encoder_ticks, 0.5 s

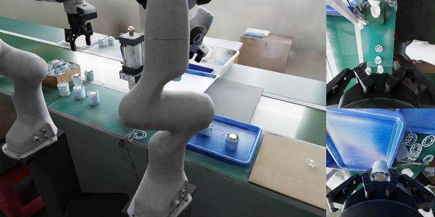R joints 27 12 -9 -125 36 138 30, 529 -81 163, -1 38 -92, -100 -9 -2, 52. L joints 0 -41 -1 -154 -1 111 45, 320 305 295, -4 0 -100, -100 1 4, 85. Camera -515 -587 744, 72 40 -57, 48 -88 -1
2354,2187,1943,624,2458,3615,2393,52,2047,1583,2041,292,2040,3316,2562,85

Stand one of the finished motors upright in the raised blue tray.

2368,2291,1960,697,2493,3658,2450,12,2047,1583,2041,292,2040,3316,2562,85
